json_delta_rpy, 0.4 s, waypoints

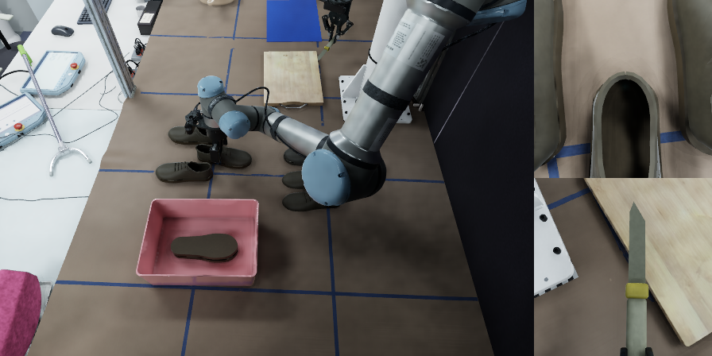R 153 -251 102, 12 23 -97, 88 -47 0, 17. L 575 325 28, 0 0 -100, -13 -99 0, 88. Camera 382 1123 1031, 2 -57 -82, -100 -3 -1

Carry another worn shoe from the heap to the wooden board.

{"right": {"position": {"x": 0.0, "y": 0.1, "z": 0.2}, "grip": 0.00}, "left": {"position": {"x": -0.3, "y": 0.8, "z": -16.0}, "rotation": {"roll": 0.1, "pitch": 0.1, "yaw": 0.1}}}
